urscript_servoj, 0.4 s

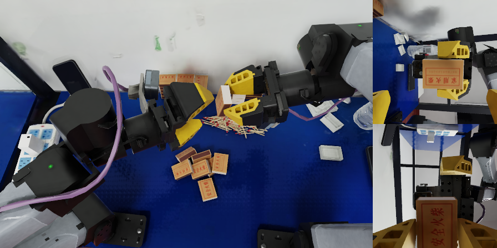R joints 7 86 68 -78 -78 81, 222 -38 259, -15 97 -21, -98 -16 -6, 35. L joints -35 38 27 1 23 -80, 196 12 259, 52 -84 -16, -1 -20 98, 92. Camera -12 -13 619, 45 11 -89, 11 -99 -7
servoj([0.1307, 1.5061, 1.1924, -1.3527, -1.3527, 1.4072]) # right
rq_move(158) # right
servoj([-0.6190, 0.6610, 0.4752, 0.0094, 0.3984, -1.3916]) # left
rq_move(2) # left

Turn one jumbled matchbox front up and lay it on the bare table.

servoj([0.1319, 1.5171, 1.1943, -1.3483, -1.3479, 1.3940]) # right
rq_move(187) # right
servoj([-0.6191, 0.6610, 0.4717, 0.0295, 0.3982, -1.3939]) # left
